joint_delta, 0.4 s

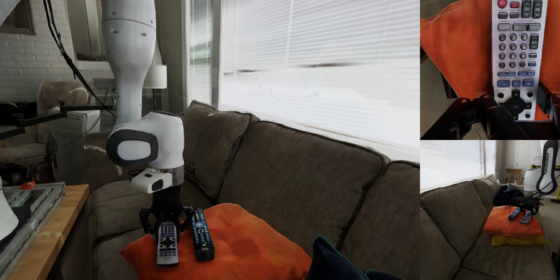R joints 21 37 -7 -149 10 183 100, 373 52 193, -3 -9 -100, 100 -6 -3, 51. Camera 358 -466 622, 23 93 -27, 97 -24 2

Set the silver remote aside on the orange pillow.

R500498500499500500500520
